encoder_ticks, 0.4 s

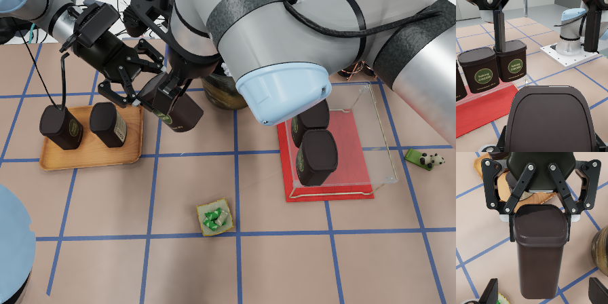R joints 117 -78 79 -112 -79 -31, 513 99 372, 19 33 -92, 86 -50 0, 88. L joints -81 -116 -69 -133 49 149, 542 150 315, -44 -75 -50, -86 50 1, 71. Camera 183 1 804, 42 3 -91, -1 -100 -4
3381,1164,2945,778,1145,1693,88,1130,730,1263,536,2601,3738,71

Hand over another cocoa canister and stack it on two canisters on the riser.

3386,1184,2965,733,1147,1698,88,1130,730,1263,536,2601,3738,31
